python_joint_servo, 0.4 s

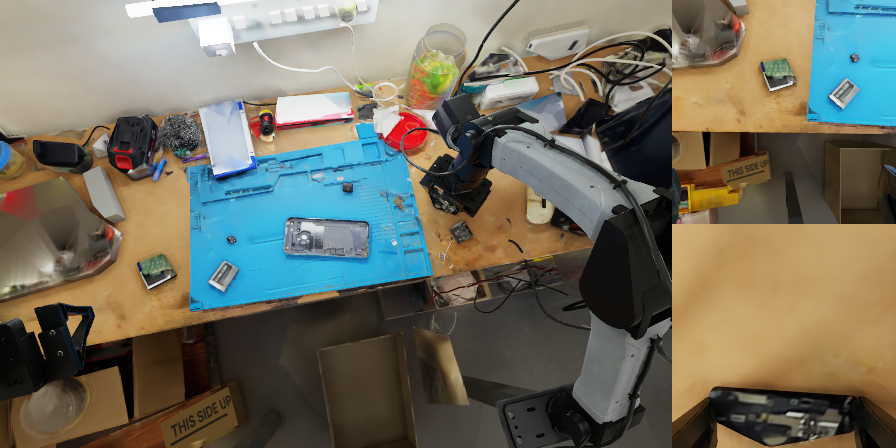R joints 11 129 99 -60 0 60, 422 -232 13, 1 0 -100, -76 -65 -1, 71. L joints 13 76 98 -84 7 11, 272 356 307, 47 -1 -88, 1 -100 1, 98. Camera 185 49 712, 31 -7 -95, -21 -98 0
right.servo_j([0.184, 2.249, 1.729, -1.044, 0.006, 1.047])
right.gripper.move(0.071)
left.servo_j([0.235, 1.332, 1.704, -1.462, 0.119, 0.196])
left.gripper.move(0.098)

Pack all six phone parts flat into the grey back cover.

right.servo_j([0.220, 2.167, 1.788, -1.075, 0.000, 1.034])
right.gripper.move(0.064)
